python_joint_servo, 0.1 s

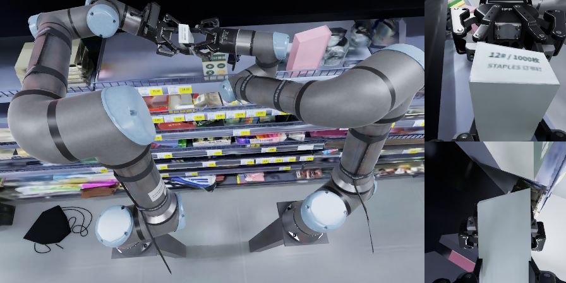R joints -59 -110 -107 30 130 151, 562 65 210, 32 94 -10, -88 26 -41, 49. L joints -78 -103 -85 -102 34 140, 590 79 159, -2 -85 -53, -89 25 -38, 59. Camera -127 23 764, 46 -2 -89, -6 -100 -1
right.servo_j([-1.034, -1.927, -1.863, 0.526, 2.271, 2.638])
right.gripper.move(0.049)
left.servo_j([-1.356, -1.801, -1.480, -1.784, 0.598, 2.444])
left.gripper.move(0.059)

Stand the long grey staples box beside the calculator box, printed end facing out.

right.servo_j([-1.028, -1.930, -1.862, 0.528, 2.265, 2.639])
right.gripper.move(0.009)
left.gripper.move(0.018)
